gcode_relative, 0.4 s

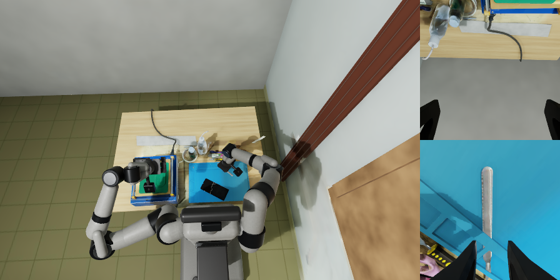R 389 -108 47, 0 0 -100, -73 69 0, 26. L 276 248 444, 57 -4 -82, 0 100 -5, 89. Camera -115 8 1382, 47 -1 -88, -3 -100 0

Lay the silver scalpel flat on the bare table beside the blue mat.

T1 G91 G1 X5.9 Y0.5 Z-13.8 A0.0 B-0.1 C0.0 S27.2
